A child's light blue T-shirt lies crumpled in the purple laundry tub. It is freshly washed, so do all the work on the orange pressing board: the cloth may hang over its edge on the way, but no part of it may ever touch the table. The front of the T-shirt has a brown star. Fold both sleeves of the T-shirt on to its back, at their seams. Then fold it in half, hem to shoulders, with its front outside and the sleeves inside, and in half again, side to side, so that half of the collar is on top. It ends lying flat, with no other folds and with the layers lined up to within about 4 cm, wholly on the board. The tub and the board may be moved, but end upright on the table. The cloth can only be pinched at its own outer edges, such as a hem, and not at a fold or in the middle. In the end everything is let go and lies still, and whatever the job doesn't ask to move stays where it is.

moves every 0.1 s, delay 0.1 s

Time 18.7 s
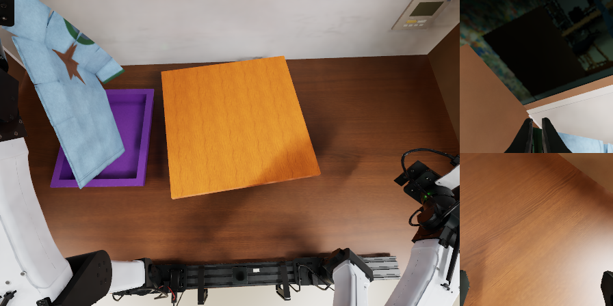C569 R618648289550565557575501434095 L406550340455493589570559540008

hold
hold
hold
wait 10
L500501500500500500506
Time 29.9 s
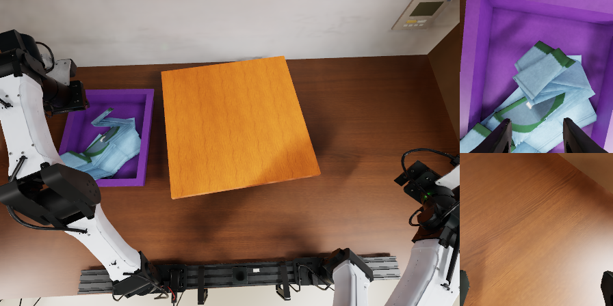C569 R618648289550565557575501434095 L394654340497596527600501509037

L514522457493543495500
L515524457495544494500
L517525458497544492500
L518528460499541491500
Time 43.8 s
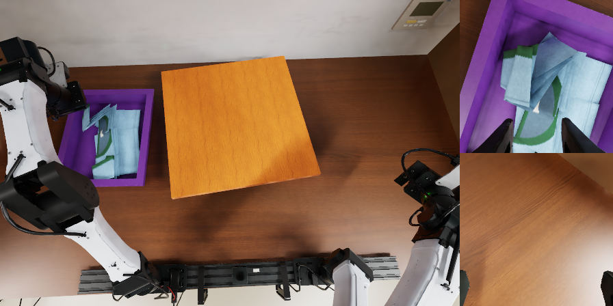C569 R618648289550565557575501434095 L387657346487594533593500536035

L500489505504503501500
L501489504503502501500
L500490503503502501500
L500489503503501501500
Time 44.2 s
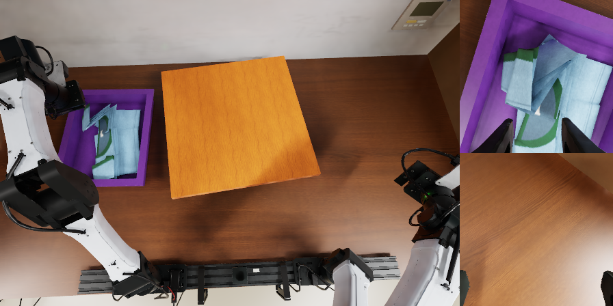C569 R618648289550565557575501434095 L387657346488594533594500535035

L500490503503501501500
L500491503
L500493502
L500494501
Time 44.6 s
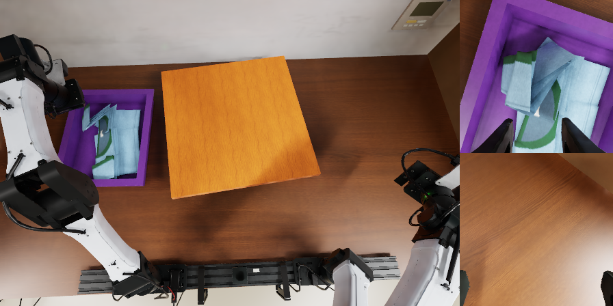C569 R618648289550565557575501434095 L387656347488593535594499534035

L500496500
L500497500
L500497499
L500497500
L500497500
L500497500
L500498500
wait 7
L495506498503503493500
L489512497506506487500
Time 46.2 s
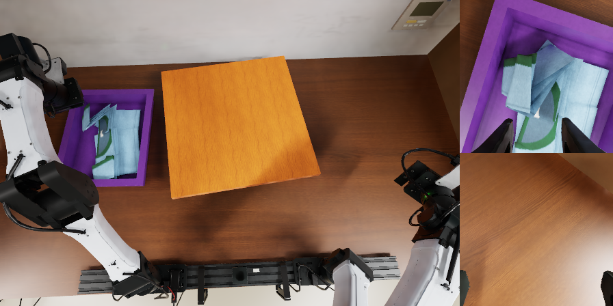C569 R618648289550565557575501434095 L387655347489593536594498534035

L481523495512511479500
L479535494515514474500
L483545493519518470495
L488548497522519469495
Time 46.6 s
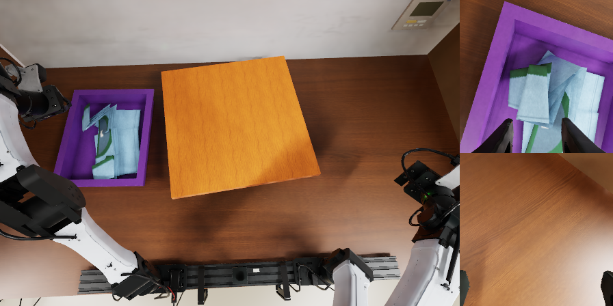C569 R618648289550565557575501434095 L374657345507584554594476525033

L494554498523519469495
L497554499524518470500
L502543499521515475500
L505532500518511481500
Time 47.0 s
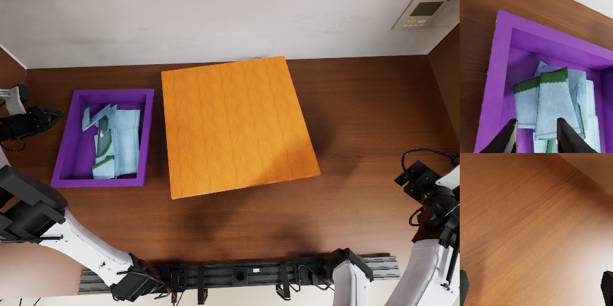C569 R618648289550565557575501434095 L367669344534564569587451503029

L509522501512508486500
L512518500506506489500
L511520499502504491500
L508523498500502492500
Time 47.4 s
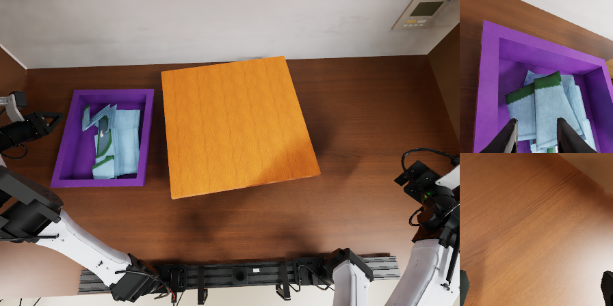C569 R618648289550565557575501434095 L367669345541554574584446493029

L507525497498502493500
L506526497497501493500
L505522497497501494500
L504515497498500496500
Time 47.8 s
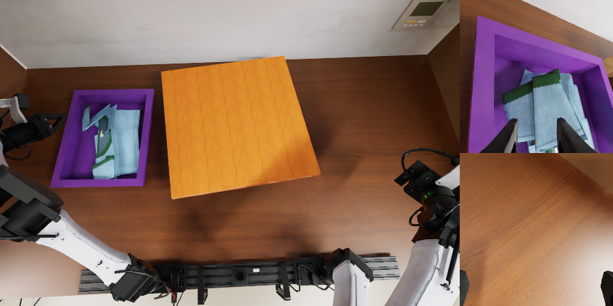C569 R618648289550565557575501434095 L369673345544552573581442492029

L502506498
hold
L498497501
L498497501
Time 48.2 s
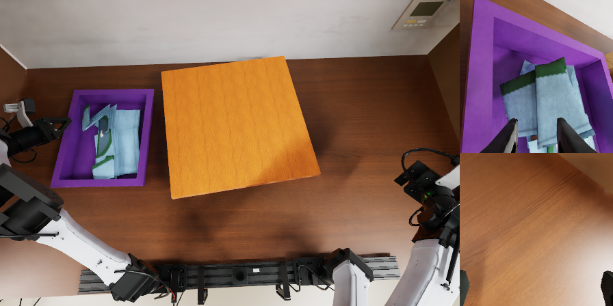C569 R618648289550565557575501434095 L370675344546552572580440492029

L498497501
L499498501
L499498500
L499498500
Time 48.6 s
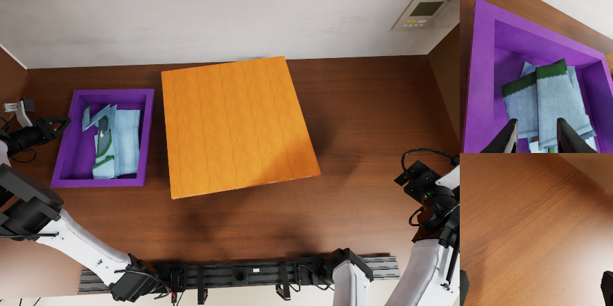C569 R618648289550565557575501434095 L369675345545552572580441492029

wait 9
L504501505499500500500
L507504509497500500500
L512509514496501500500
L515513519495501501500
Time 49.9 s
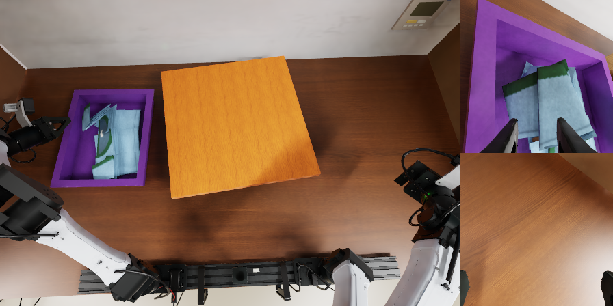C569 R618648289550565557575501434095 L369675345545553572580440494029

L517515519496501501500
L516517515496501500500
L513519508496500499500
L513522504496500498500
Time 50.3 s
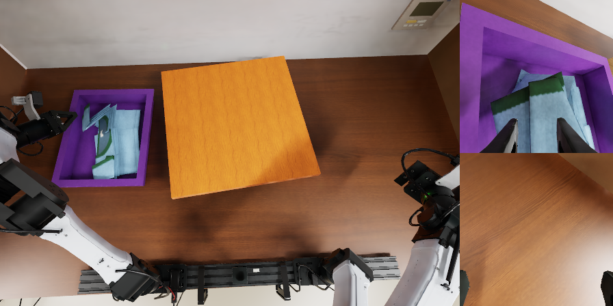C569 R618648289550565557575501434095 L373677350545554571581442493029

L512519503496500498500
L511515502497500499500
L509511503
L510508502497501499500
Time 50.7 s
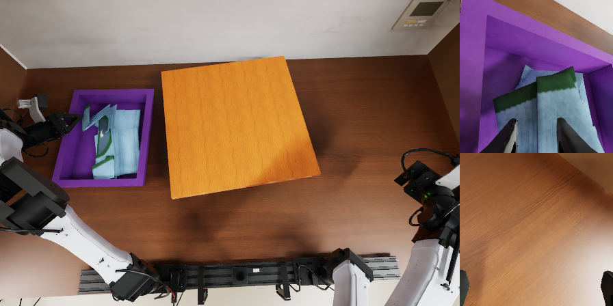C569 R618648289550565557575501434095 L374681350544555571580441495029

L508504503
L508504503
L508504503
L507503503
L504503501
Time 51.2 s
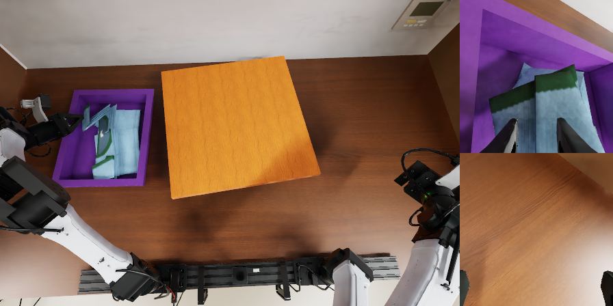C569 R618648289550565557575501434095 L376681351545555570581441495029

L501503500
L500502499
hold
hold
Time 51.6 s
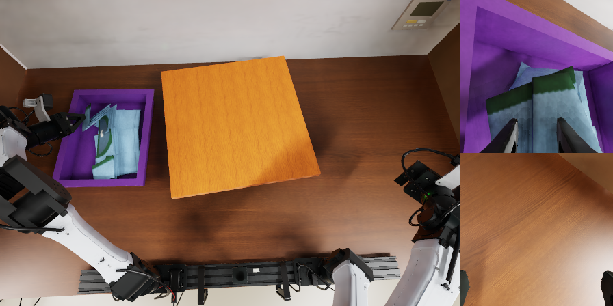C569 R618648289550565557575501434095 L376681351545556570581441495029

hold
L502503500
L504505500
L504505500
L503502501
L501499502501501501471
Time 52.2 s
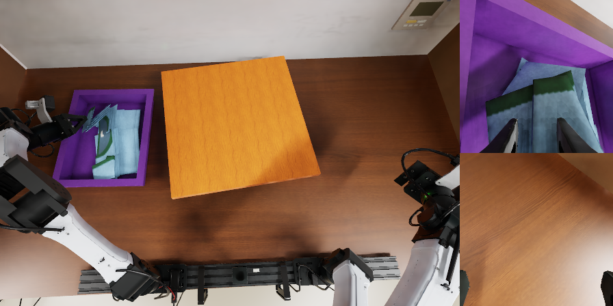C569 R618648289550565557575501434095 L377683350546556569580440496029

L501498502501501501471
L500498502501500501489
L500498502501500501489
L500498502501500501489
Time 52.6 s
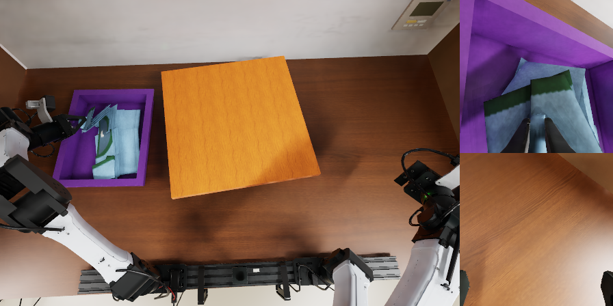C569 R618648289550565557575501434095 L377683351545556569580440496012

L501499500
hold
hold
L500497500
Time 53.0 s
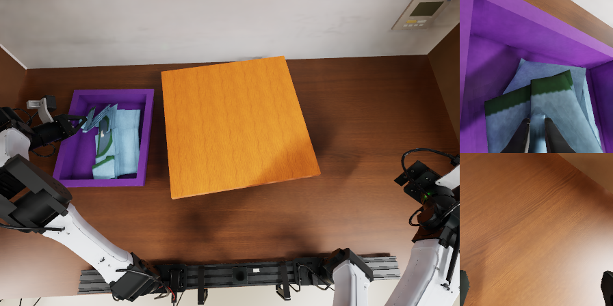C569 R618648289550565557575501434095 L377684351546556569580440496012

L500497500
L500497500
L500496500
L499496501
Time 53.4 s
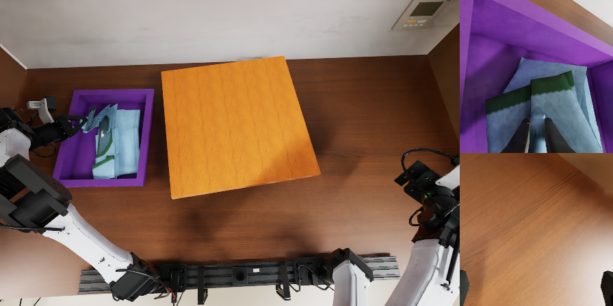C569 R618648289550565557575501434095 L377684351546556569580440496012

L499496501
L499496501
L499496501
L499496501
L499496501
L499496501
L499496501
L500497501
L499498501
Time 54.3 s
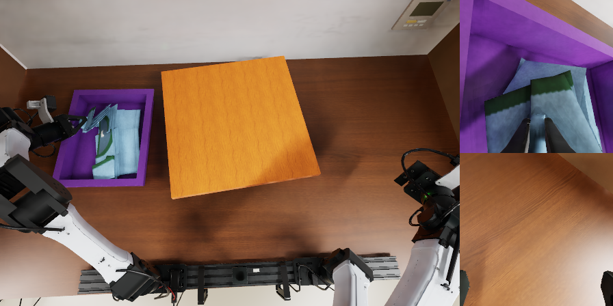C569 R618648289550565557575501434095 L377683351545556569580440496012

L500498501
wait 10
L501484498503501505490
L503470496506502509490
L507449492510503514490
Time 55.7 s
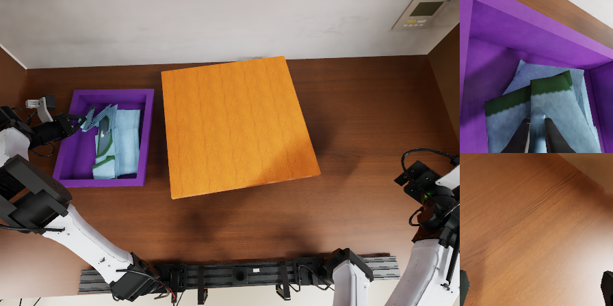C569 R618648289550565557575501434095 L377679351543556571582443495012

L512441488513505517490
L515442486513506518490
L517447485512507518490
L519451484511508517490
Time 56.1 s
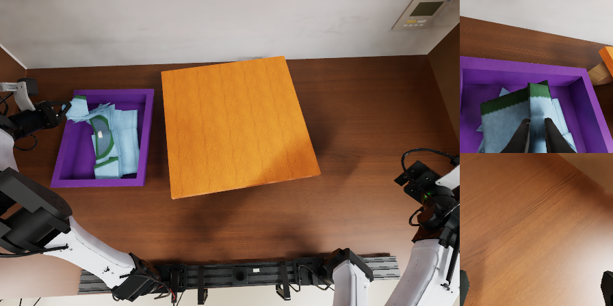C569 R618648289550565557575501434095 L380652348535551579592464483012

L521453484511509517490
L522453485510509517490
L523453485510508517490
L521451488510505518490
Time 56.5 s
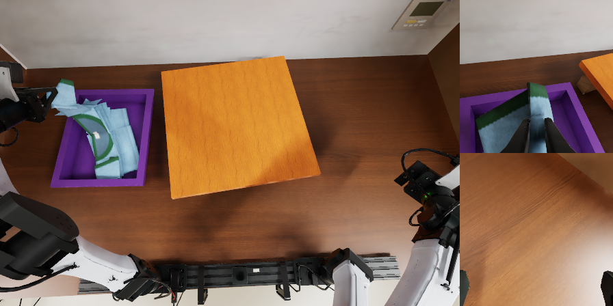C569 R618648289550565557575501434095 L386631344531545583595486472012

L518447490510502519490
L515444492508496520490
L511440495508491521490
L508438497508487522490
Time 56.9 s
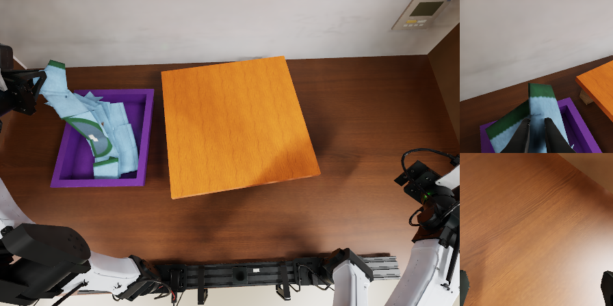C569 R618648289550565557575501434095 L394609341522540589596510472012

L504438498508484522490
L500439500508481523490
L497442502508480523490
L495443505509479525490
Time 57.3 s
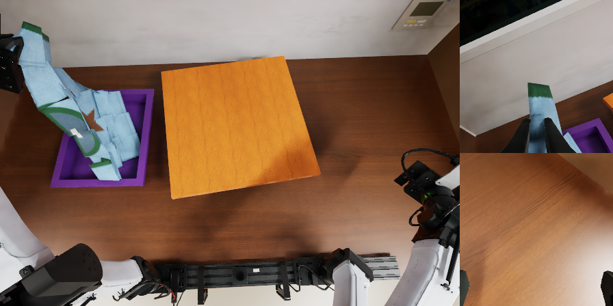C569 R618648289550565557575501434095 L400583340501529596592538488012

L493443506510479528490
L492446507510480529490
L489449509509481530490
L485468513505484524490
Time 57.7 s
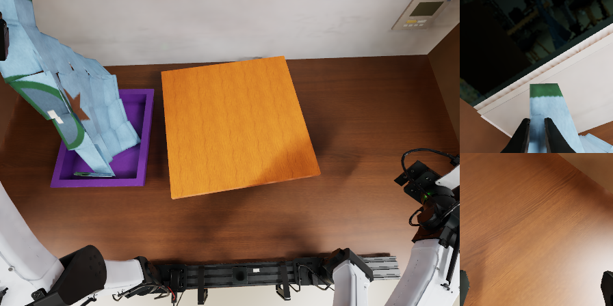C569 R618648289550565557575501434095 L405558339482508598577563509012

L482487517501486519490
L480507519497489511490
L482514519495492506490
L484516517495494503490
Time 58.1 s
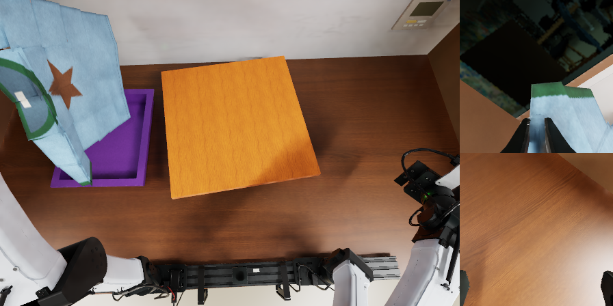C569 R618648289550565557575501434095 L404551339472500596566573519012

L487515516496496502490
L489517516495497501490
L489517516495497500490
L491515514496498500490
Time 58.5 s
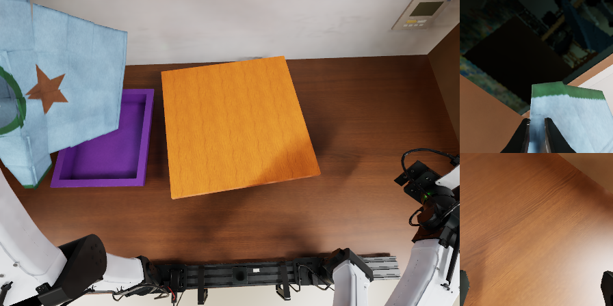C569 R618648289550565557575501434095 L402552341470501595564574520012

L494511509497499500490
L498504503
L499502500
hold
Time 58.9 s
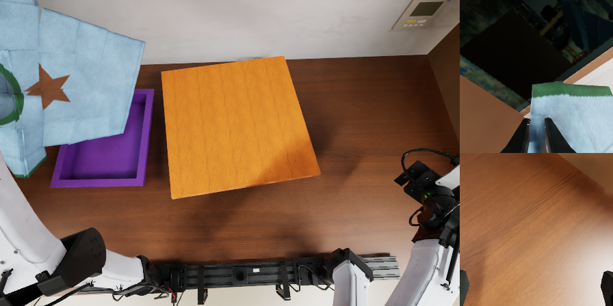C569 R618648289550565557575501434095 L401554343469503595564575518012

hold
hold
hold
hold
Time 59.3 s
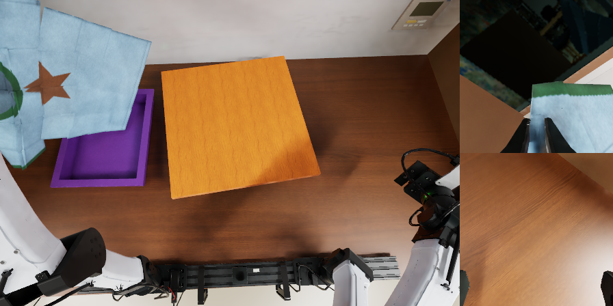C569 R618648289550565557575501434095 L401554343469503595564575518012

hold
hold
hold
hold
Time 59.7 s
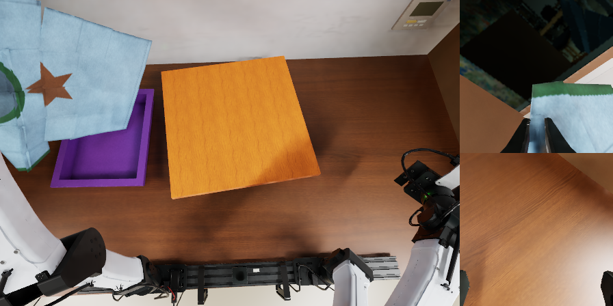C569 R618648289550565557575501434095 L401554343469503595564575518012

hold
hold
hold
hold
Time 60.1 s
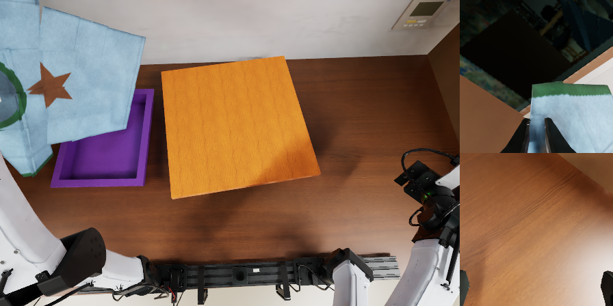C569 R618648289550565557575501434095 L401554343469503595564575518012

hold
hold
hold
hold
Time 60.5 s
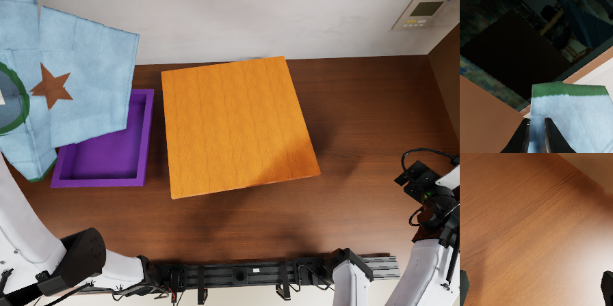C569 R618648289550565557575501434095 L401554343469503595564575518012

hold
hold
hold
hold
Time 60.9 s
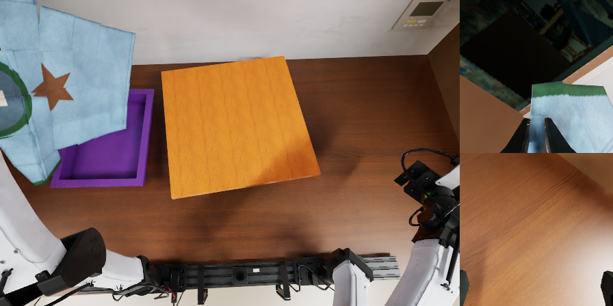C569 R618648289550565557575501434095 L400555343469504595564575518012

hold
hold
hold
hold
hold
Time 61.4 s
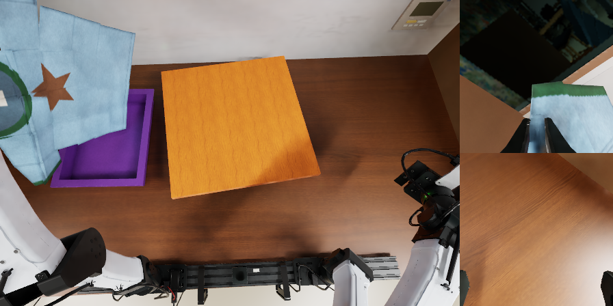C569 R618648289550565557575501434095 L400555343469504595564575518012

hold
hold
hold
hold
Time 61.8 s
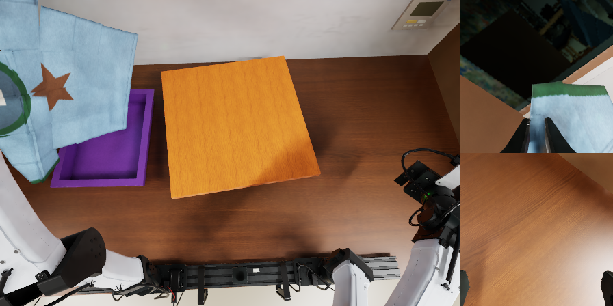C569 R618648289550565557575501434095 L400555343469504595564575518012

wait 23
L512506501499500498490
L524513501498499496490
L540519500498498493490
L548517496500497492490
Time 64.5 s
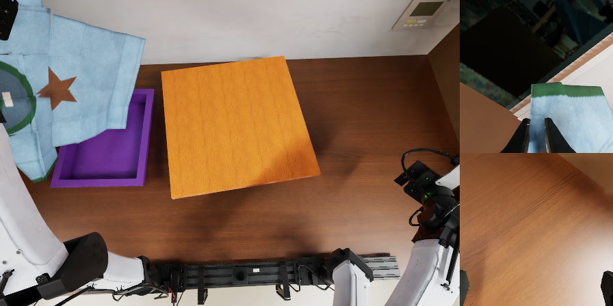C569 R618648289550565557575501434095 L408562346471511595566574512012

L550515492501495490490
L546516492501493489490
L544518493500492488490
L543521495500492487490
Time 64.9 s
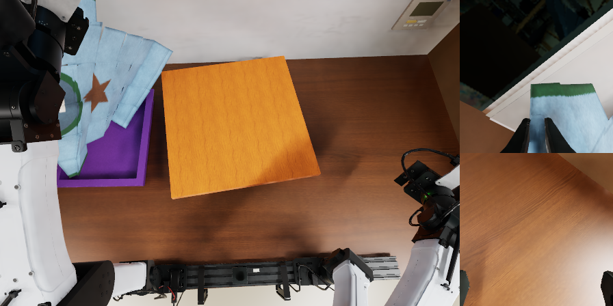C569 R618648289550565557575501434095 L429571346474517595572569507012

L542523496500492487490
L542523495500492488490
L542522495500492489490
L542522496500493489490
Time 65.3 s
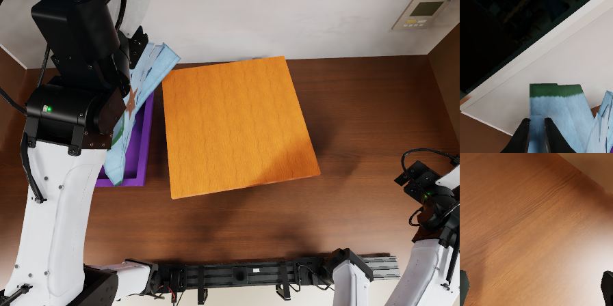C569 R618648289550565557575501434095 L448581346474524594578563505012

L542526498499493489490
L544533502498494490490
L547539505496495491490
L549542507496495492490
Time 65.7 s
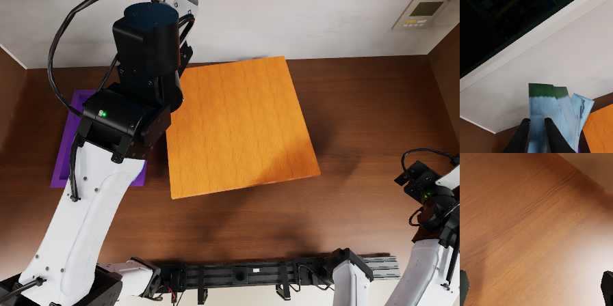C569 R618648289550565557575501434095 L466588344476528593582556504012

L547542506496497492490
L546543505495498493490
L545544505495501494490
L547546505495503494490
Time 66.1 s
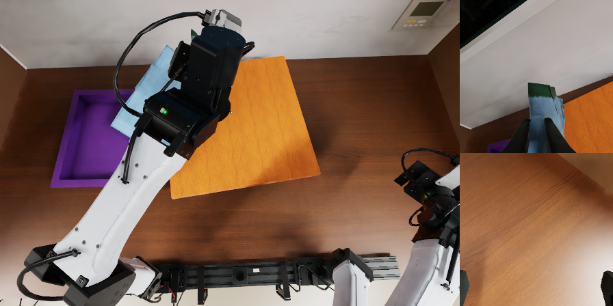C569 R618648289550565557575501434095 L482601344480535592585552499012

L548548506494505495490
L549548506494505495490
L551549506494506495490
L553550505494506495490
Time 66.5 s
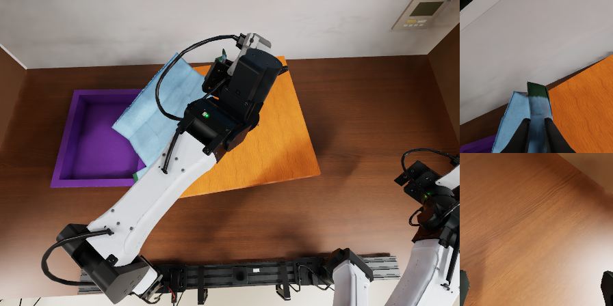C569 R618648289550565557575501434095 L498614345487541590586550490012

L554550505494505496490
L554550504495504497490
L555546505497503497490
L555540505498502497490
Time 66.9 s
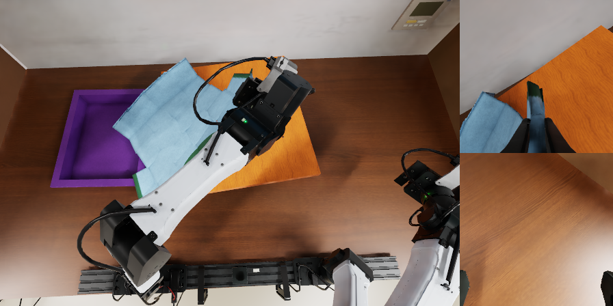C569 R618648289550565557575501434095 L514632345493548588585549480012

L554533506499500496490
L553530506500499496490
L551530506500499497490
L550533505500500497490
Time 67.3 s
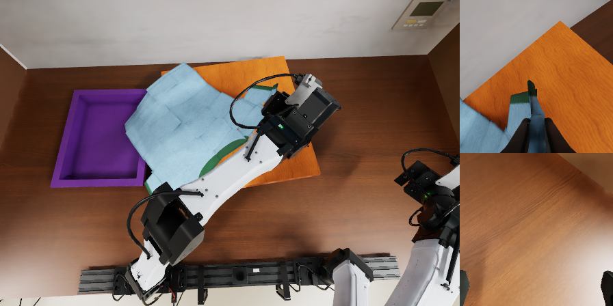C569 R618648289550565557575501434095 L532645346496551586584549475012

L547533505500503498490
L544532504500506500490
L540529504500510501490
L540527504500513502490
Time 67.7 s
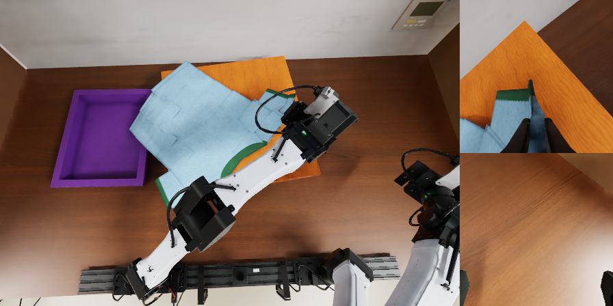C569 R618648289550565557575501434095 L546657346500552586582549470012

L538527503499515503490
L538527502499516504490
L533523500499515504490
L527518500499512503490
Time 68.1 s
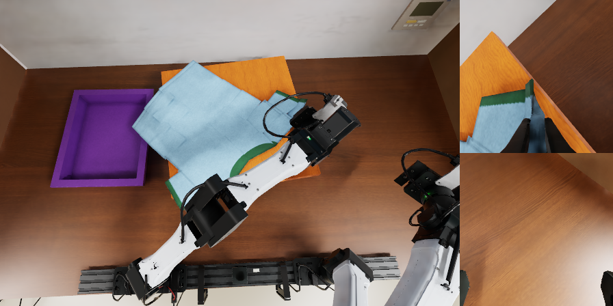C569 R618648289550565557575501434095 L554665347509553584575552459012

L520509500499508501490
L515504501500505499490
L512502500501503499490
L510503500
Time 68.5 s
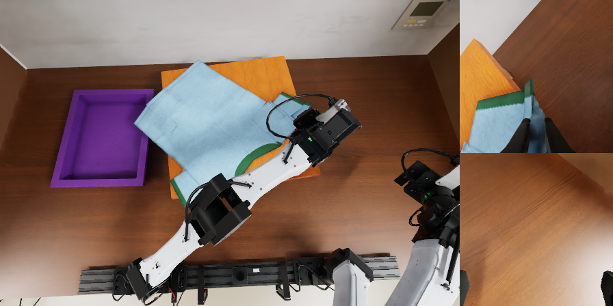C569 R618648289550565557575501434095 L557666347513554583572553455012

L510503500
L510503500
L508503500
L505502500
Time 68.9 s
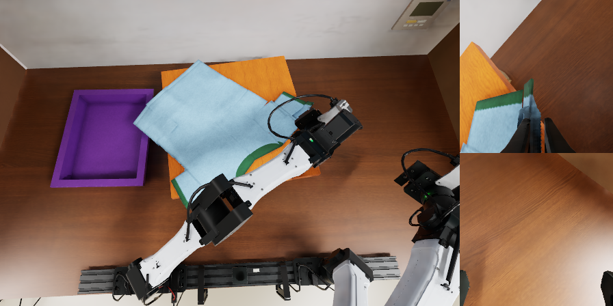C569 R618648289550565557575501434095 L558667347514553584572553455012

L503501500
L501502501
hold
hold
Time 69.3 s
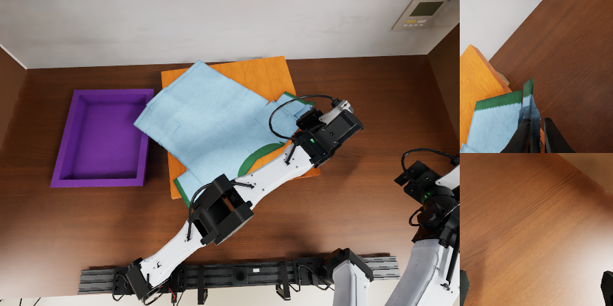C569 R618648289550565557575501434095 L559667347514553584572553455012

hold
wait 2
L499501500499500500514
L499501500499500500507
hold
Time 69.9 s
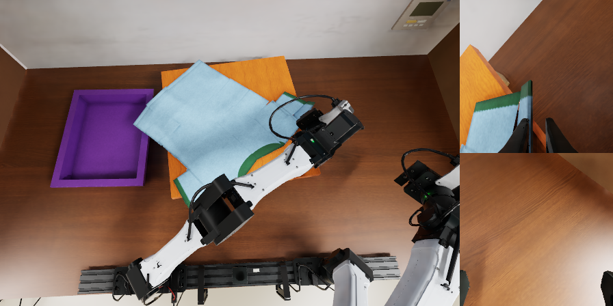C569 R618648289550565557575501434095 L560667347515553583571552453021

L498499501
L498498501
L498498501
L498499501
